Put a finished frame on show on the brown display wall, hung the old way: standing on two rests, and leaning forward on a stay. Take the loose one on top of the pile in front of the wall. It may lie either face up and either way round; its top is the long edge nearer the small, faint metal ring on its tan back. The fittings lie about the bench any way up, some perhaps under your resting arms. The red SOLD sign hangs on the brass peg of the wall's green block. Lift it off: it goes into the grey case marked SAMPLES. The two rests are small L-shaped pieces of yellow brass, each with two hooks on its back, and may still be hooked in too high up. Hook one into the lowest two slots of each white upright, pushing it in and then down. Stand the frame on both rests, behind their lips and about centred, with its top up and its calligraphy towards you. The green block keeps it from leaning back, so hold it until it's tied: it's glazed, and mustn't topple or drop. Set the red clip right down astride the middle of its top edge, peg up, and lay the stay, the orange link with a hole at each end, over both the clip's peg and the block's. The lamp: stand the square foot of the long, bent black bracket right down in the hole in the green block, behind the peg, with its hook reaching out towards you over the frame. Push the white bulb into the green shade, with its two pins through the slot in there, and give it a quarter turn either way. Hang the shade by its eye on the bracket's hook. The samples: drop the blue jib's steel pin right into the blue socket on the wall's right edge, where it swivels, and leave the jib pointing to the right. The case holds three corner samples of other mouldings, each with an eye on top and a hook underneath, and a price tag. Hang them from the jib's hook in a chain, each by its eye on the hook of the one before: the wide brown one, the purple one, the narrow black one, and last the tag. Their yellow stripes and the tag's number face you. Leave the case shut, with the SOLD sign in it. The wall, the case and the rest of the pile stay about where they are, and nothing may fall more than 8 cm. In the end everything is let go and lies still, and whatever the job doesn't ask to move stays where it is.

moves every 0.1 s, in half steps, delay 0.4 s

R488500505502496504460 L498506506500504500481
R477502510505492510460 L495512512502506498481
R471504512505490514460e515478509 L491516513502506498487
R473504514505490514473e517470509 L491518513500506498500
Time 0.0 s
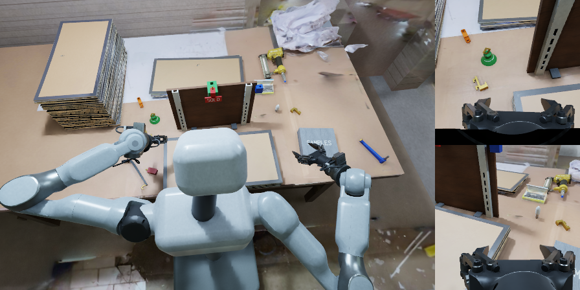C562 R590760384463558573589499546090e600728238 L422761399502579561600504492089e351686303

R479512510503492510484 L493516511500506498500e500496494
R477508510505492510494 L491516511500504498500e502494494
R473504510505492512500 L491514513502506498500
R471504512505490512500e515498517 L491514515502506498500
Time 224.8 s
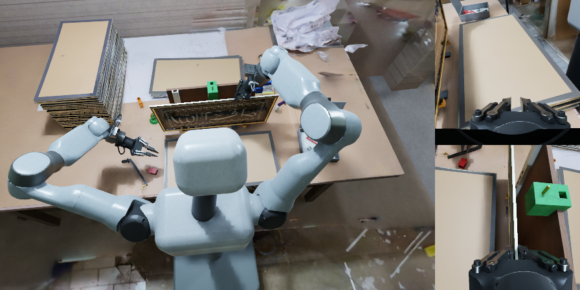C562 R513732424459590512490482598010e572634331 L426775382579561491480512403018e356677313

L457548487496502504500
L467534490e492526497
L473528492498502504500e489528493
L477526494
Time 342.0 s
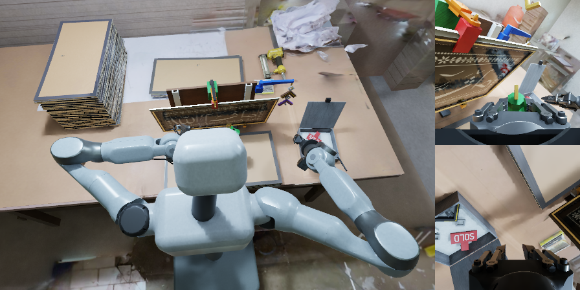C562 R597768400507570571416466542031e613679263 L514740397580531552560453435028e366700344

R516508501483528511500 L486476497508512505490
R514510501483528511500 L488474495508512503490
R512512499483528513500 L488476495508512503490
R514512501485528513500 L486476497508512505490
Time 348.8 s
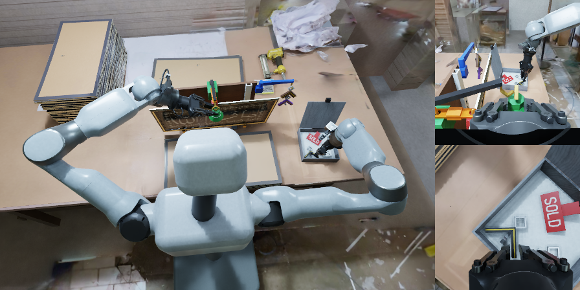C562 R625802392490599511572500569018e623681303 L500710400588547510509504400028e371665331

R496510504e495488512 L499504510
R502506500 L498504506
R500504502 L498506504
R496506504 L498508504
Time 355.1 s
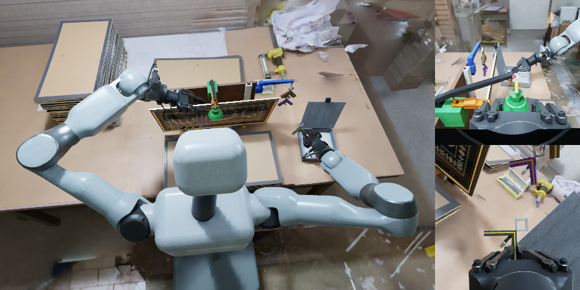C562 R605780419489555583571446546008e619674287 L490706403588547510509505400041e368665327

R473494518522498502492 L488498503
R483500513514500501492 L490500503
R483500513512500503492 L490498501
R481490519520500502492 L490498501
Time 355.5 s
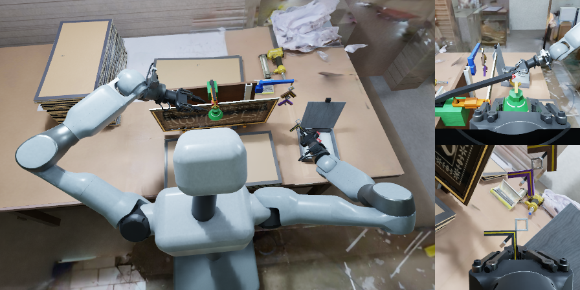C562 R602778423488544589570440539008e621678289 L488705403588547510508505400041e368665326

R477494520522498500492 L488496503
R481500513514498501492 L492498503
R485498515512500503492 L492498503
R483492519518500503492 L490498503
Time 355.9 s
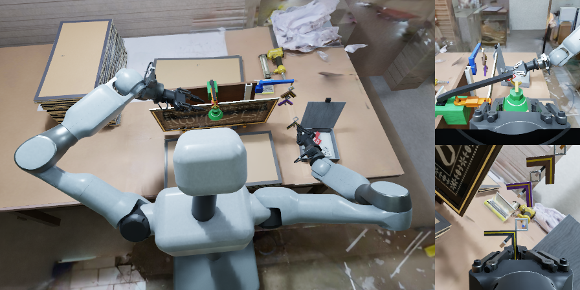C562 R598775426488532594571436531008e623683292 L487705403588547510508505400041e368665325

R477494520522498500492 L488498503
R481500513514500501492 L490498503
R483500513512500503492 L492498503e504490496
R483492517516498501492 L490498503e504490496
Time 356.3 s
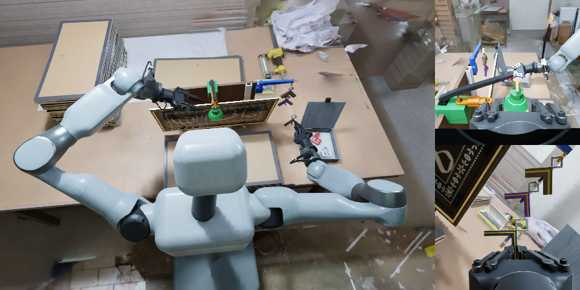C562 R595773430487519597571433523008e625689296 L485704403588547510508505400041e367665325

R483496517516498501492 L492498503
R483496515516500501492 L492498501
R487498511510500501492 L494500500
R491502513504500502492 L494500502
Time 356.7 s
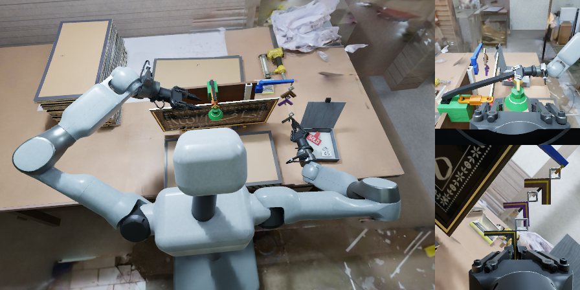C562 R592771433487507599570430514008e627696301 L484703404588547510509505401041e367664324

R495498514504500502492 L496500502
R495496514 L496500502
R495494514506500502492 L496502500
R495494514 L496502500
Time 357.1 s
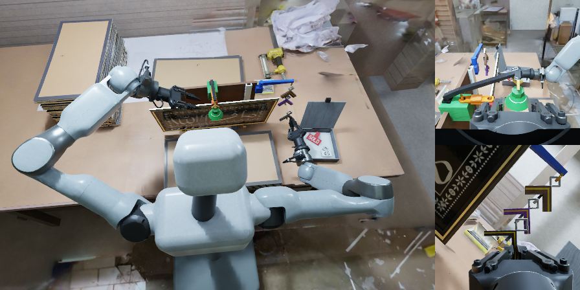C562 R590770436486498599570430509008e627703305 L483702404588547510509505400041e367664323

R493498513 L494500500
R495496512504500500492 L494500500
R497496512 L496500502
R497494512
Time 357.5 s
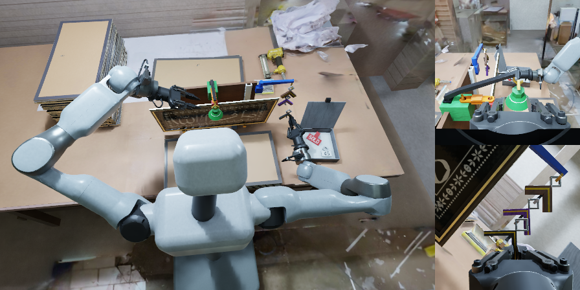C562 R589770438486496599571430507008e627705307 L483702404588547510509505401041e367664323

R497494512504500500492 L496502500
R497494512 L496500500
R495496512
R495494512504500502492
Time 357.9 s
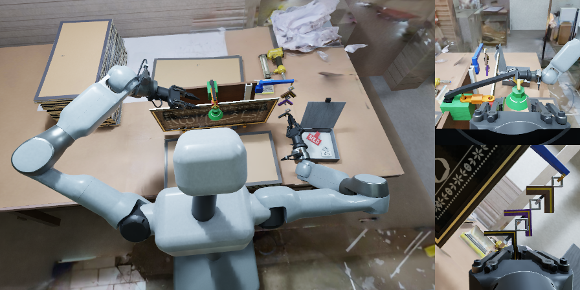C562 R589770440486494599571429506008e627707308 L482702404588547510509505400041e367664323

R497496512 L498500500
R497496512 L496500500
R497494508504500500492
R496496504
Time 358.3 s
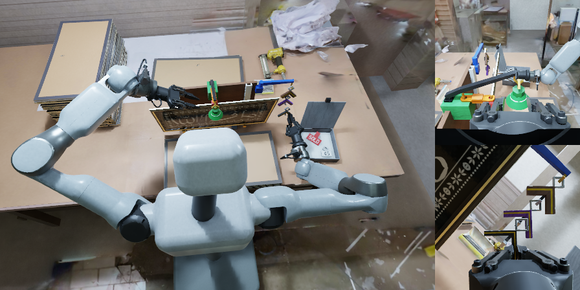C562 R588769442486493599570429505008e627709309 L482702404588547510509505400041e367664323

hold
hold
hold
hold
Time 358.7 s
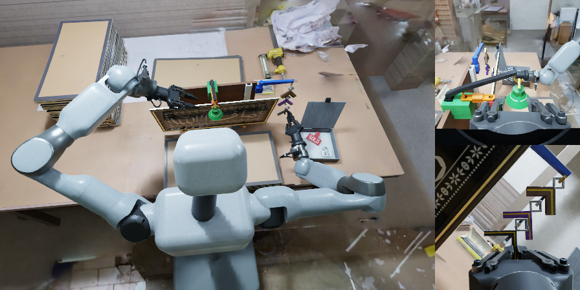C562 R588769443486491599571429503008e627710310 L481702404588547510509505400041e367664323

R501498508
R499500512
R497498514
R497498514
R499498512
R499498512
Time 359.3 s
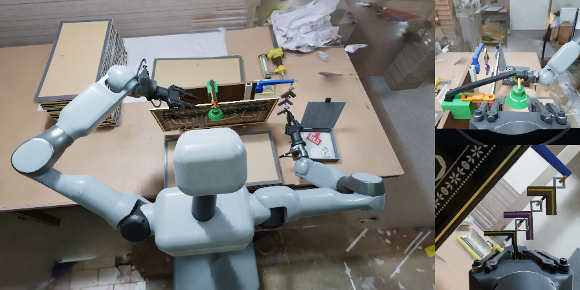C562 R588769444486490599570429503008e627711311 L481702404588547510509505400041e367664323

R499498512
R499498510
R499500508
R497502510
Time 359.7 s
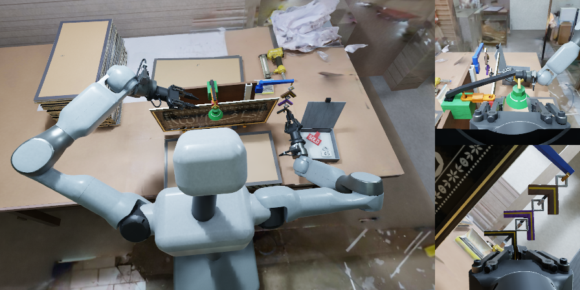C562 R587769446486490599570429503008e627712312 L481702404588547510509505400041e367664323

R497502510
R499500510
R499502508
R499504508
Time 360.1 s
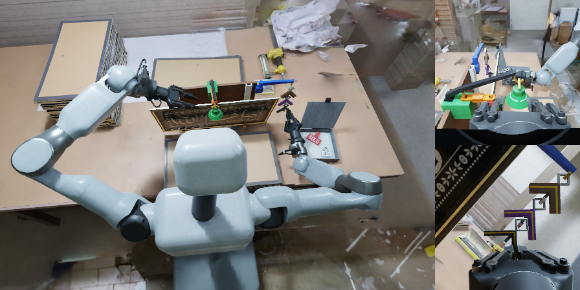C562 R587770448486490599570429503008e627713313 L481702404588547510509505400041e367664323

R499504508
R498502506
hold
hold
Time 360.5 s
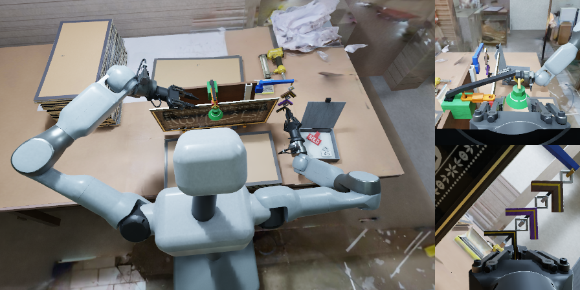C562 R587771449486490599571429503008e626715314 L481702404588547510509505400041e367664323

hold
hold
hold
hold
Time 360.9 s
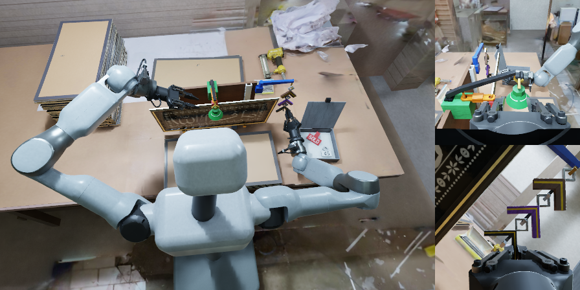C562 R587771450486490599571429503008e626716314 L481702404588547510509505400041e367664323

hold
R500500500500500500514
R500500500500500500509
R501500488498500500507
R504502476
R508504467
R507506465
R505506465498500498500
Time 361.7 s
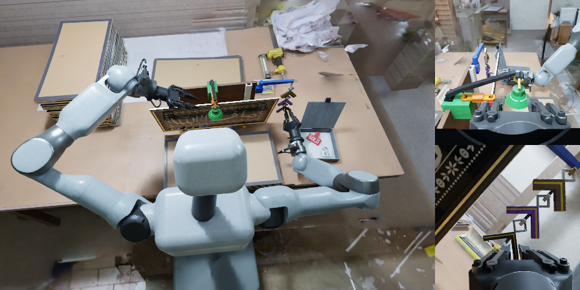C562 R587771450486490599571429503017e626715314 L481702404588547510509505400041e367664323

R506506467
R506506469496500498500
R514508475490498495500
R522512476483496491500
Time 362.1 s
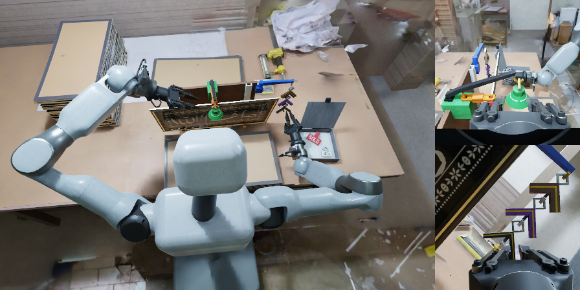C562 R588771445486490599571429503017e627712312 L481702404588547510509505400041e367664323

R528508478483496489500
R527506480485498489500
R529504482485498489500
R527506480483496491500
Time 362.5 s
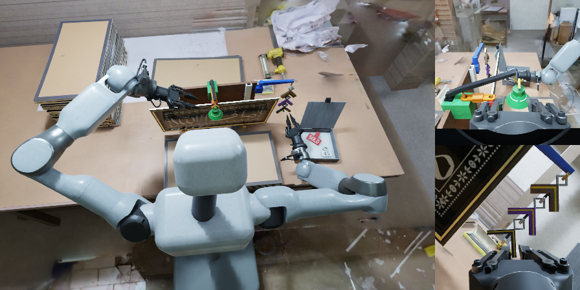C562 R589772440484496599569428508017e627707309 L481702404588547510509505400041e367664323

R529506482483498489500
R527506484483498489500
R525506482483496491500
R527506482485496489500
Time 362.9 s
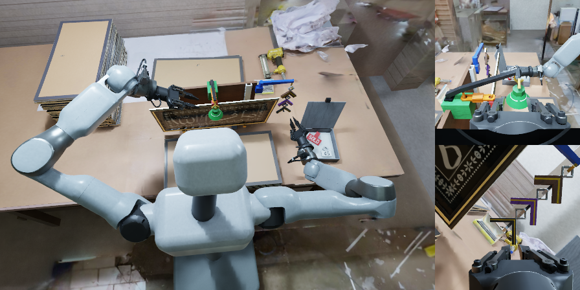C562 R593775436481509598564425519017e627699303 L481702404588547510509505400041e367664323

R529508482485498489500
R527508484485498491500
R525508484483498491500
R529508484483498489500
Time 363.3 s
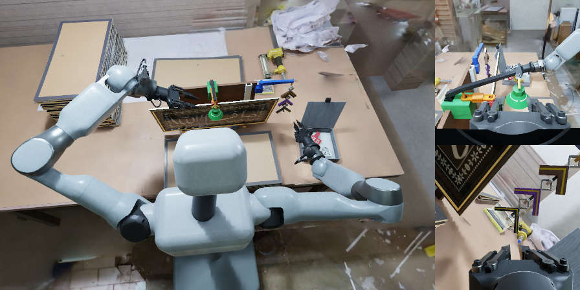C562 R597778432479523595558424531017e626692298 L481702404588547510509505400041e367664323

R529506484485496489500
R529508484485496489500
R529510484483498489500
R529508484483498489500e495486482
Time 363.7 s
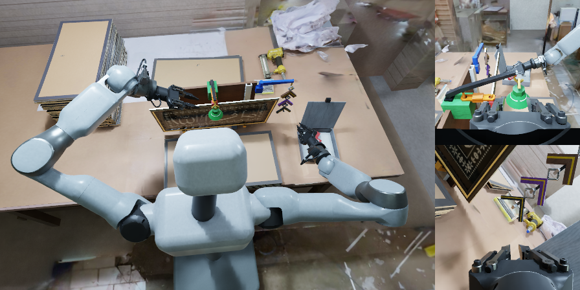C562 R602781429479535591552425541017e624687295 L481702404588547510509505400041e367664323

R527508484485496489500e495490482
R527504486485498491500
R527506486485498491500
R527506486485496489500
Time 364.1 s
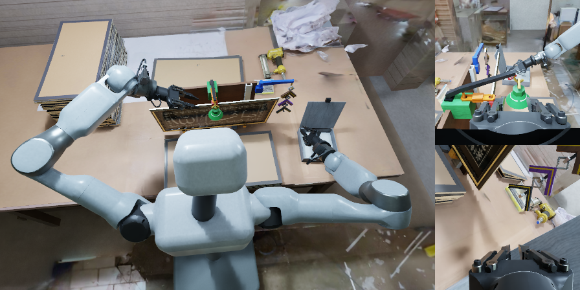C562 R606784425479548585546428552017e623682292 L481702404588547510509505400041e367664323

R529510482483496489500
R527508484485498489500
R529508486485498489500
R525508484483496489500
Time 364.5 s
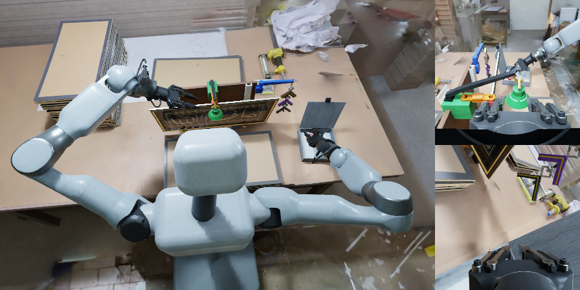C562 R611786422480559578540432561017e622681290 L481702404588547510509505400041e367664323

R529508484483496489500
R525508486483496491500
R527508486483498489500
R525506486483496489500
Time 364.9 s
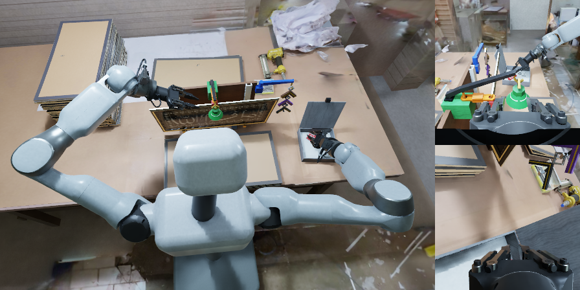C562 R615789418483569570533437570017e621679290 L481702404588547510509505400041e367664323

R523508484483496491500
R525508486485496491500
R523508484485496491500
R525506484483496489500
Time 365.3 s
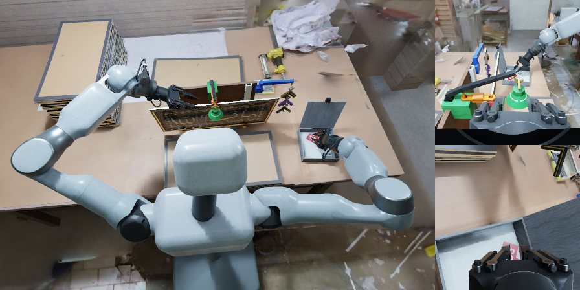C562 R620791414486579560527445579017e621678292 L481702404588547510509505400041e367664323

R525506484483496489500
R519506489485496491500
R521506486483496491500
R523504484483496491500
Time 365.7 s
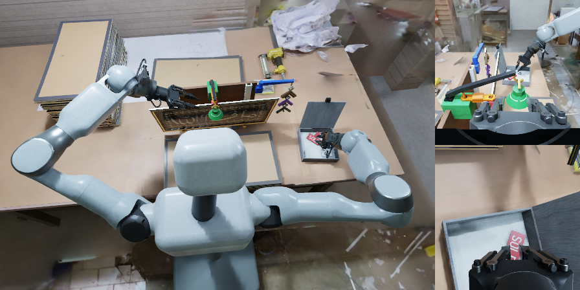C562 R625793410490586550521453586017e621678294 L481702404588547510509505400041e367664323

R525504486483496489500e507518512
R521506486485498491500e507518512
R515500493487496493500
R521500486483496491500
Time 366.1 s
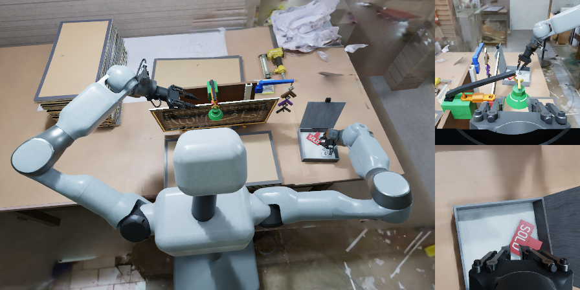C562 R630794406494592538515463592017e622678296 L481702404588547510509505400041e367664323

R523500486481496489500
R519502489485496491500
R515500491487498493500
R517498487485498493500
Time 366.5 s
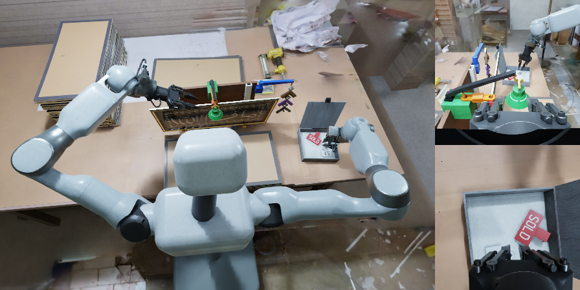C562 R635794402500596527511473596017e623681299 L481702404588547510509505400041e367664323

R515498489487496493500
R513500491490496495500
R511500491490498495500
R512498493492498495500
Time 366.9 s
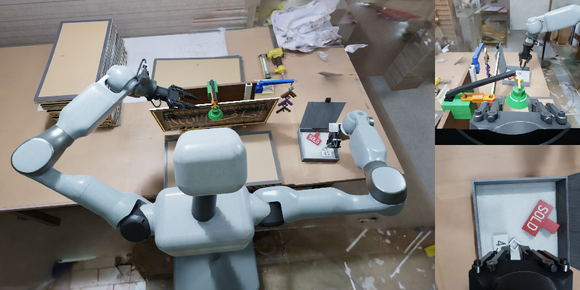C562 R639793399505599515507484598017e624684303 L481702404588547510509505400041e367664323

R508506495494498496500
R508510495
R506512496496500498500
R506510496
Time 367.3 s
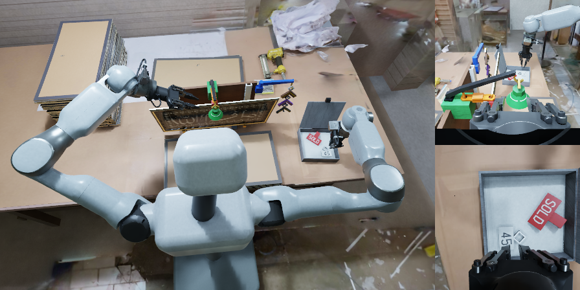C562 R642793397509599508505492600017e624686305 L481702404588547510509505400041e367664323

R504512496e495488512
R506510496496500498500e495484514
R512506493494500496500
R510508495496498496500
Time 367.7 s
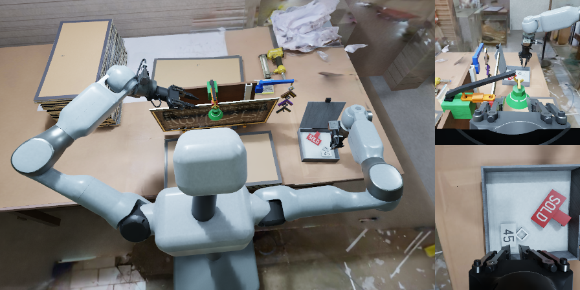C562 R643794396511599505504495600017e624687307 L481702404588547510509505400041e367664323

R508512493
R504510496496500498500
R506510496
R504512498498500498500e495488512
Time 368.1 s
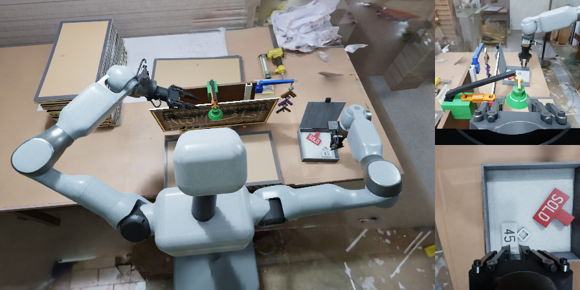C562 R644795396512599503503497600017e624687309 L481702404588547510509505400041e367664323

R506510496498498498500e493482515
R508504493
R506500498
hold
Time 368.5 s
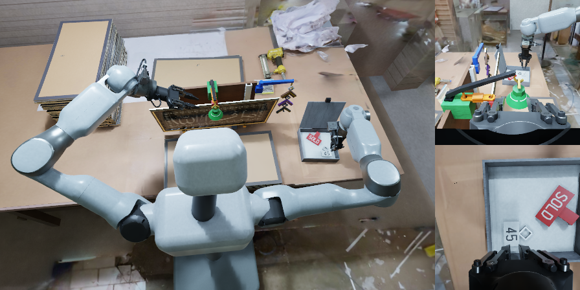C562 R645797395513599501503498600017e624688310 L481702404588547510509505400041e367664323

hold
hold
R504506500500500498526
R504512500500500498526
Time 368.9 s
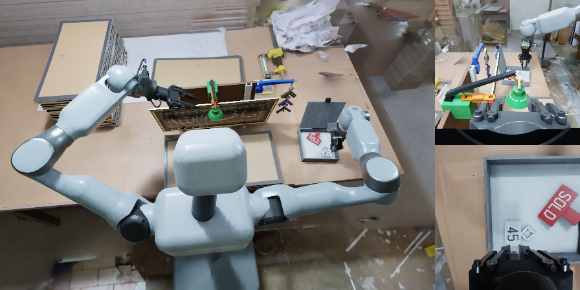C562 R646798394513599500502499600017e624686311 L481702404588547510509505400041e367664323

R504516498498500498518
R502516498
R500514498e498496506
R502512498e496492506
R504510498
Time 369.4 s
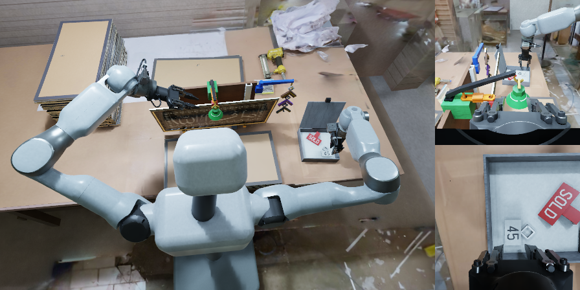C562 R647799394514599500502500600041e624686312 L481702404588547510509505400041e367664323

R504510498
R502510500
R502512498
R500512500
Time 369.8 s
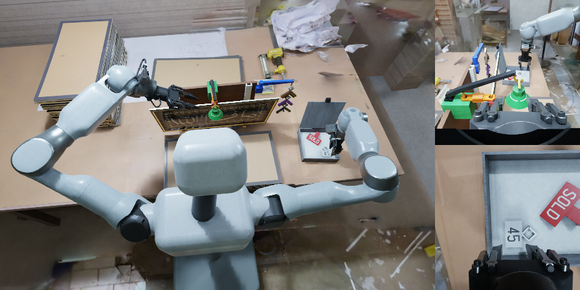C562 R647802394514599499502500600043e623686313 L481702404588547510509505400041e367664323

R502512500
R502512500
R500512498
R500508500
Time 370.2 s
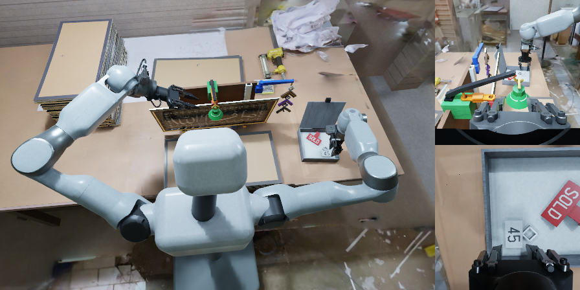C562 R647803394515599499502500600043e624687313 L481702404588547510509505400041e367664323

R500504498
hold
hold
R500506498506500500500
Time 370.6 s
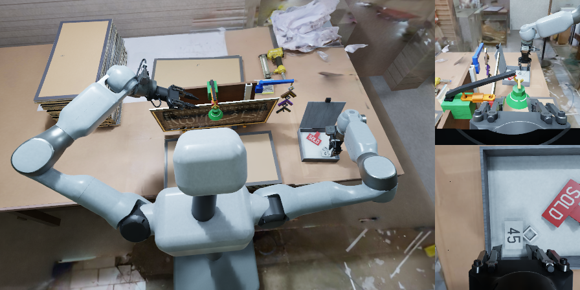C562 R647805394515599500502500600043e624688313 L481702404588547510509505400041e367664323

R500510498510500501500
R499508492510500499500
R502502496
R499504492
R500504494
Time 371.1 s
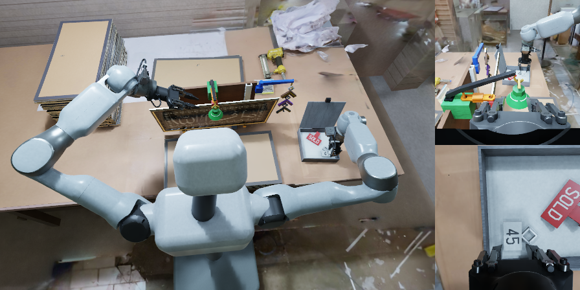C562 R647806395514599503502497600043e624687313 L481702404588547510509505400041e367664323

R500504494
R500504494
R500504494
R500504494
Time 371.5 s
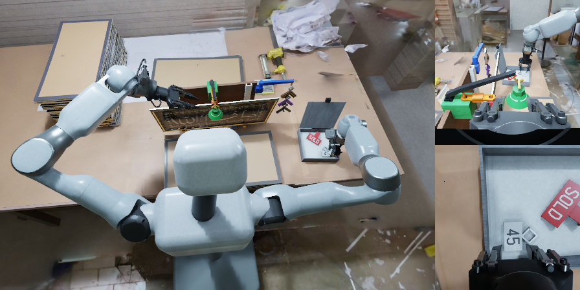C562 R647807395515599507502493600044e623685311 L481702404588547510509505400041e367664323

R500504496
R500504496498500500460
R500504496498500500460
R500502504500500502468
R498502504500500502469
R498502504502500500469
hold
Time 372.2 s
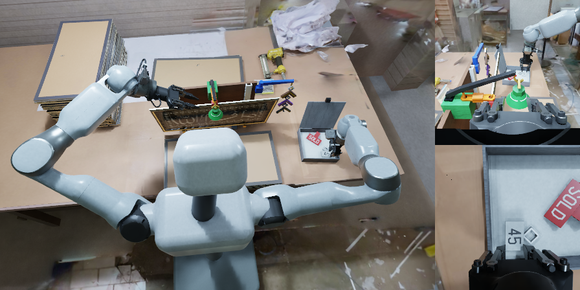C562 R647807394515599506502494600031e623685311 L481702404588547510509505400041e367664323

hold
hold
hold
hold
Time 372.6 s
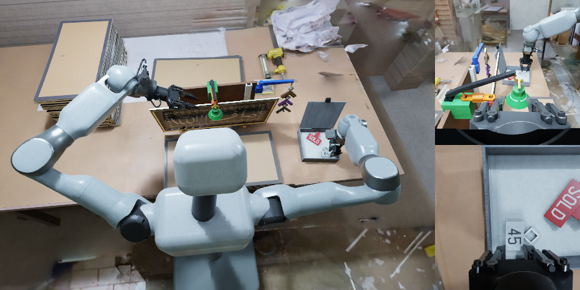C562 R647807394515599505502494600031e623684311 L481702404588547510509505400041e367664323

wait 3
R499464512516500501490
R498424520532500500490
R490418523538498499490
R472438526538494499490
R465468517528494502490
R471480512520494500490
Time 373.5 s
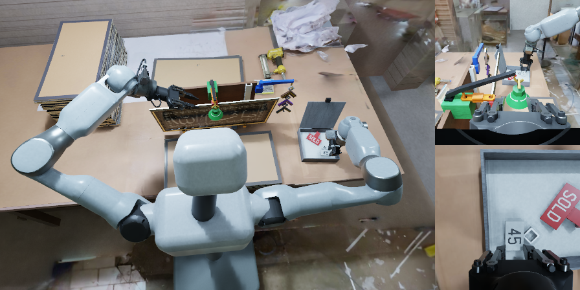C562 R646804395513598513503486599031e622681308 L481702404588547510509505400041e367664323

R477486514516496501490
R475488516516496503490
R481488515514496501490
R481488513514496501490
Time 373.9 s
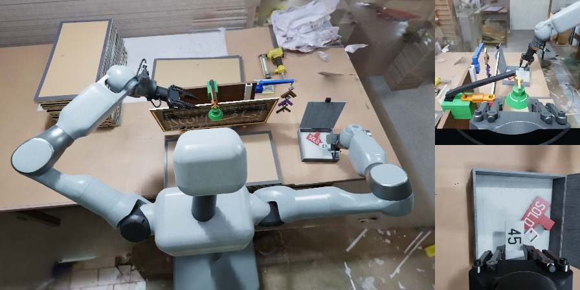C562 R641795400512593536499464593031e618670299 L481702404588547510509505400041e367664323

R477486518516496501490
R475488516516494501490
R475488516518494503490e502506478
R483490511514496501490e503508482
